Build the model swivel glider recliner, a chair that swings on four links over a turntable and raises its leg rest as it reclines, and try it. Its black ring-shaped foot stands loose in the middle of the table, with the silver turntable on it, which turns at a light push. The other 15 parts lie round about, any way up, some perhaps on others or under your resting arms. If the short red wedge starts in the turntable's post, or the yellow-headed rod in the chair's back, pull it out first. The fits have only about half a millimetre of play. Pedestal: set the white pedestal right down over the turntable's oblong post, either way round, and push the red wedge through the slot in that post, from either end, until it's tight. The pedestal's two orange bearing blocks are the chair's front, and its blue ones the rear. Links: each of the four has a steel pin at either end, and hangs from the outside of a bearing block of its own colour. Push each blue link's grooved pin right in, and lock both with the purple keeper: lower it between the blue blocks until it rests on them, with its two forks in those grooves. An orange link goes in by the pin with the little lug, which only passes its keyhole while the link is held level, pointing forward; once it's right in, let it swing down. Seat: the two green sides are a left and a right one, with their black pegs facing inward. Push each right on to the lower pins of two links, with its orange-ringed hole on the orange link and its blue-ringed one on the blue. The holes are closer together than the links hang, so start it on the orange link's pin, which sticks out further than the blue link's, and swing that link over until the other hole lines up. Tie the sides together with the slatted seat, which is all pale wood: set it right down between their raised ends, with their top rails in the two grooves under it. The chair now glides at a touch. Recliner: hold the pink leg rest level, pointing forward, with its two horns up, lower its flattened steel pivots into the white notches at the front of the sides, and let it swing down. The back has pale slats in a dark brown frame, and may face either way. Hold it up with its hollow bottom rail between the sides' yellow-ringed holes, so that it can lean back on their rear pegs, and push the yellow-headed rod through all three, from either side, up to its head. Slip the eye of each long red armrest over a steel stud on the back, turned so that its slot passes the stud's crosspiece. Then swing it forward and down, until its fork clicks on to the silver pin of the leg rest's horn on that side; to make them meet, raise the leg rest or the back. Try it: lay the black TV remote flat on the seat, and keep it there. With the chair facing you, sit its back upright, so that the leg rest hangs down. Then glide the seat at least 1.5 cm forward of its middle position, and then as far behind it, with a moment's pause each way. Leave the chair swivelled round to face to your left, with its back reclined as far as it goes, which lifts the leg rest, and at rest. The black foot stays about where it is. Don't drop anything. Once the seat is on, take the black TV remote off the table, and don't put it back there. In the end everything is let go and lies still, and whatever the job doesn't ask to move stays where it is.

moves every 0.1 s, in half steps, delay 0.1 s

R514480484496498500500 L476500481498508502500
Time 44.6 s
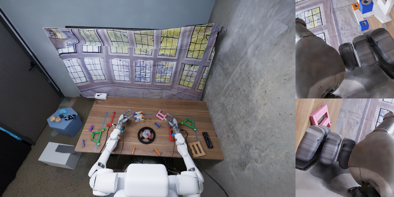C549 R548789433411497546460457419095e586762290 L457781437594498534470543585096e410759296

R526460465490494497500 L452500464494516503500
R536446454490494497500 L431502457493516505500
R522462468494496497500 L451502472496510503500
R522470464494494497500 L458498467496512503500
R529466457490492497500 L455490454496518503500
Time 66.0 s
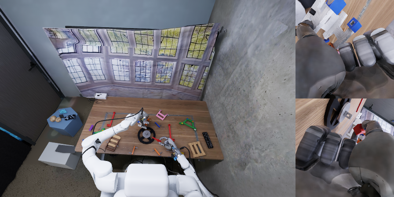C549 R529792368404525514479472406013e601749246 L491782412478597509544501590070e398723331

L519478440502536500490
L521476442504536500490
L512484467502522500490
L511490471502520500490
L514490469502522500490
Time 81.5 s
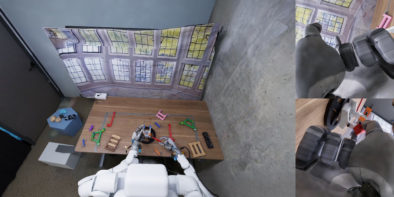C549 R529792368404525514479472406013e601749246 L490756384575462554487571569037e399757273

L490556483478494485500
L492558483477494487500e526514447
L490568481474492485500e534516438
L488562482476492485500
L490562483478492485500
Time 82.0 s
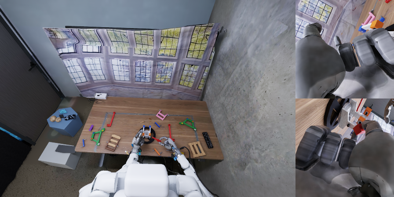C549 R529792368404525514479472406013e601749246 L488769381568464564493584554037e404759265

L488564482474490483500
L492556485477492487500e523506458
L492556485477494487500e525506457
L488566484474492483500
L490560485477492487500
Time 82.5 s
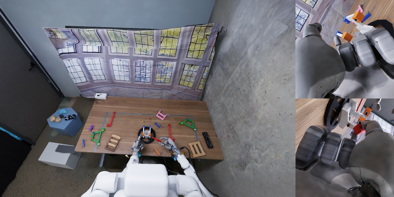C549 R529792368404525514479472406013e601749246 L485785378558471576502594534037e409761257

L495548491481494490500
L495544495483494488500
L497540496485496490500e523504477
L497532496487496492500e525504475
L497524496489496493500
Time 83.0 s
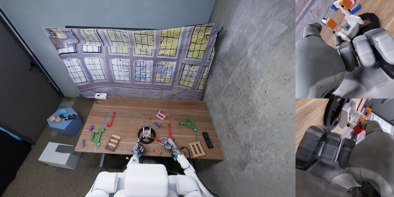C549 R529792368404525514479472406013e601749246 L484794377553477581509597522037e412761254

L502514502494498497500
L507506509
L510500513
L510498513498500498500e523508497
L510498513e525508495
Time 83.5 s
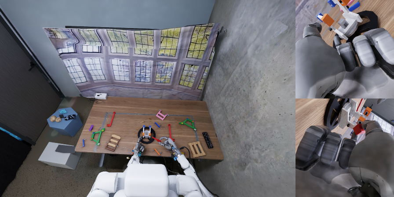C549 R529792368404525514479472406013e601749246 L485797378551479583511598519037e415763253

L507500511
L503502504
hold
hold
hold
